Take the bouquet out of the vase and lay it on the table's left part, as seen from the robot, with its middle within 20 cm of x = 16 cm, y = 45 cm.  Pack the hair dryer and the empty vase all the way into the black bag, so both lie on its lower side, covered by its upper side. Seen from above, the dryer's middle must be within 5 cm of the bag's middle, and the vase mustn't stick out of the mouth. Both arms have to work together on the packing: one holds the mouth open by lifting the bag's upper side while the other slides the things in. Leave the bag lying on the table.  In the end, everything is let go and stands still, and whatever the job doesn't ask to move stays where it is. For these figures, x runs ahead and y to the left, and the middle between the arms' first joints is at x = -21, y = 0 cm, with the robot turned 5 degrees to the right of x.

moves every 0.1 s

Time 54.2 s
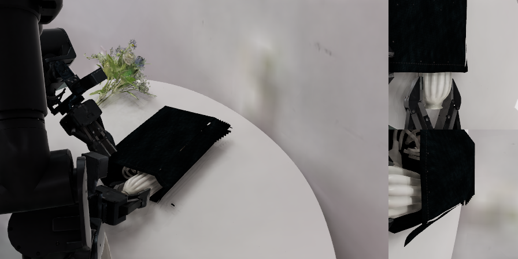C529 R471674497554522581583500445052e444602399 L452661510558575470453501411017e360599577

R516497533
R516498531e498509516
R514499528e497509516
R511502520
R507504515
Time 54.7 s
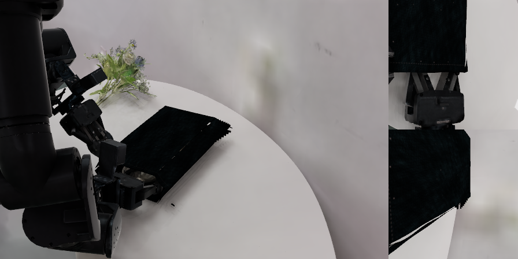C529 R477675509554521581583500445052e445606406 L452661510558575470453501411017e360599577

R506504511
R504502508
R501501505500500500515
R500500503500500500515
R499499502501500500514
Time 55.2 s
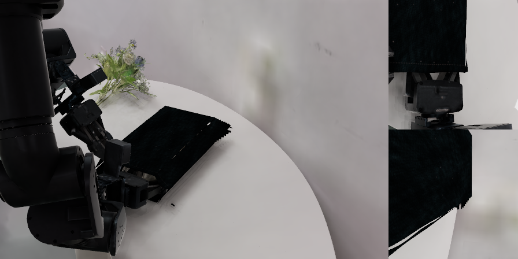C529 R479676512554521581583500445064e445607409 L452661510558575470453501411017e360599577

R499499501501500500505
hold
hold
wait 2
R496500496
R494499492
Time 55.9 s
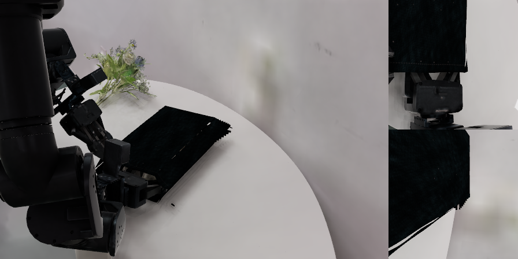C529 R479675512554520582583500445066e444607409 L452661510558575470453501411017e360599577

R491500484
R488499480
R484499474
R481499471
R478499465498499501500
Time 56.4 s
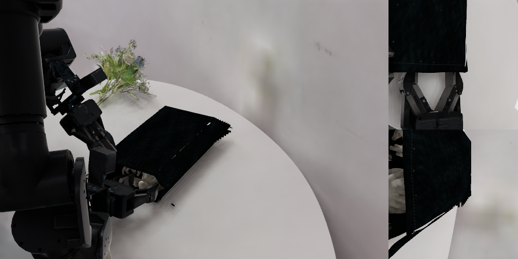C529 R472674501554520582583500445066e443603401 L452661510558575470453501411017e360599577

R476498462497499502500
R475495460494496504500 L500502500
R474493461491494505500 L500503500
R480492468492494505500e503472467 L500505500
R485493477494496504500e501478476 L500505500
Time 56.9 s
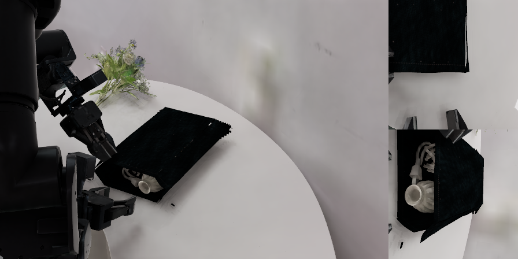C529 R462672485547531583587499451066e443593386 L452662510558575470454501411017e360599577

R493497487497499502500 L500504500
R498499495 L500503500
hold
hold
hold
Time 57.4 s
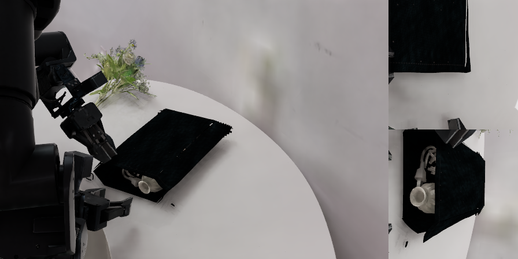C529 R460671482545534583588500452066e444590384 L452663510558575470454501411017e360599577

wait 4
R502502503501500500494
R505503507502500499494
R510505515504501498482
R514506521505501497485
R515507523505501497476
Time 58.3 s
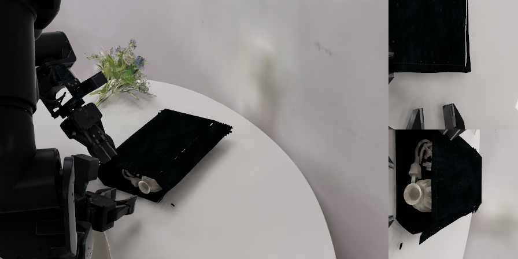C529 R463673486547530583587500451050e442595388 L452663510558576470453501411017e360599577

R515507523505502496484
R515506523505502497480
R514505522505501497487
R513503519503500498490
R510502518
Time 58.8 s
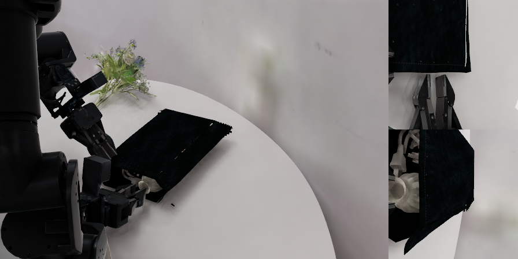C529 R470676497550522584586500449023e441603399 L452663510558576470453501411017e360599577

R509500517
R509499516
R509499516
R509499516e498506510
R507499513e497505509
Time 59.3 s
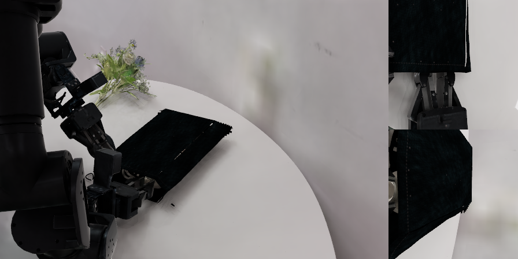C529 R474676504550521584586500449022e442605403 L452663510558576470453501411017e360599577

R504500509
R500501505
R500500503
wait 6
R498499495
R495499490
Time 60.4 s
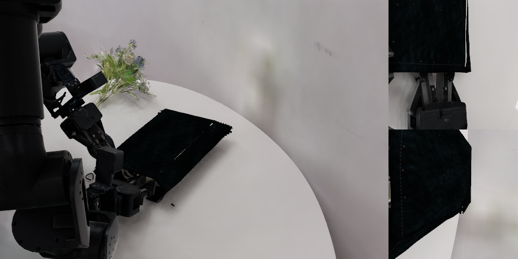C529 R474676505550521584586500449022e441605403 L452663510558576470453501411017e360599577

R489498479
R484498471
R480497467498500502511
R478495467496499503511
R476492466493498504527
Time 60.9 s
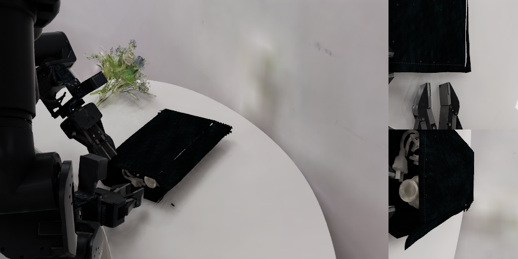C529 R467674492549525584587499450034e440599394 L452663510558576470453501412017e360599577

R476491465492498505521
R481491473494498504521
R486495481495499503511
R493497490498500502507e497491490
R496499495e495496496
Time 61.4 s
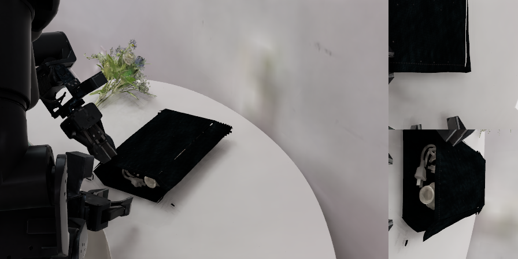C529 R460671483545534583588499452058e441591383 L452663510558576470453501412017e360599577

R498500498
R498499500
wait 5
L500500500500500500519
L500500500500500500519
L500500500500500500516
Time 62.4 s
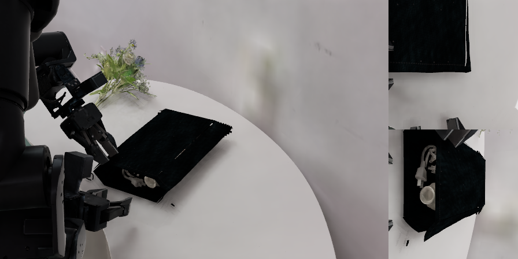C529 R460671482545534582588500452059e441590383 L452663510558576470453501412030e360599577

L500500500500500500505
hold
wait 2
L500496500
L500491500
L499481504
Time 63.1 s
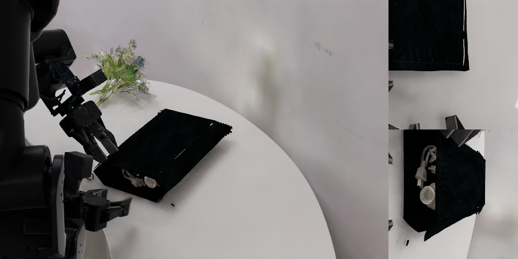C529 R460671482545534582588500452059e441590383 L452661510558576470453500412035e359599578

L497474509
L493470516
L491468520
L492475518
L495482513
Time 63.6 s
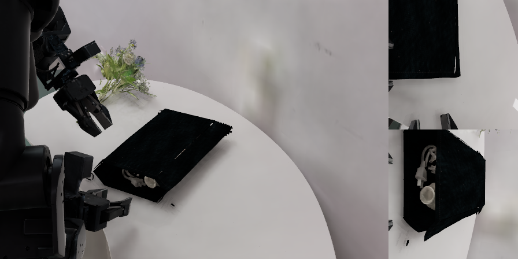C529 R460671482545534582588500452059e441590383 L448647517558575469453500412035e356593583

L497492507
L499498503
hold
hold
hold
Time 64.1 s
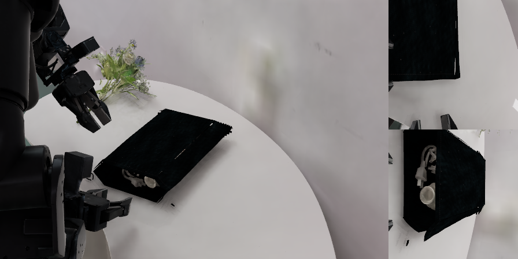C529 R460671482545534582588500452059e441590383 L448646518558575470453501412035e355592584

hold
hold
hold
hold
hold
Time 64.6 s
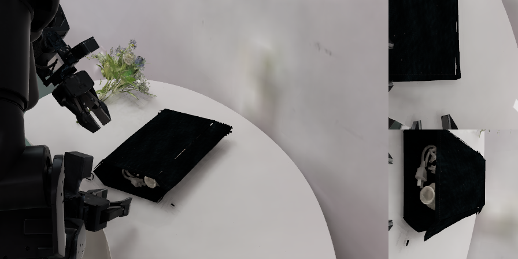C529 R460671482545534582588500452059e441590383 L448646518558576470453501412035e355592584

hold
hold
hold
hold
hold
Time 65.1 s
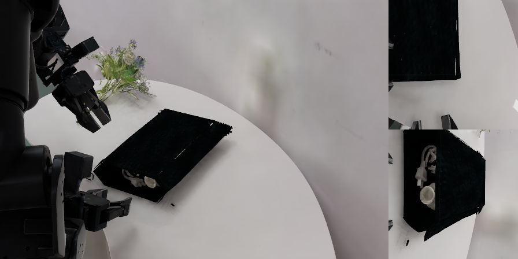C529 R460671482545534582588500452059e441590383 L448646518558576470453501412035e355592584

done
